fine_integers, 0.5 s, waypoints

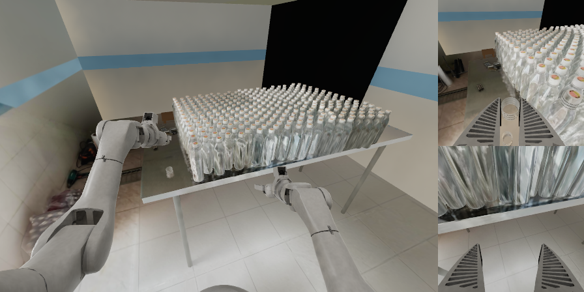R 517 -220 27, 76 1 -66, 2 -100 0, 119. L 654 293 224, 83 -3 -55, -4 -100 0, 37. Base. Camera -106 24 675, 84 0 -55, 0 -100 -1
51738,-21982,2719,-28541,-315,-13025,11885,65395,29347,22402,27489,-599,14826,3737,0,0,0

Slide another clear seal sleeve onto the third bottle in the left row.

51737,-21983,2714,-28541,-315,-13025,11884,70866,19347,26099,27091,-1781,14652,3587,0,-3,1
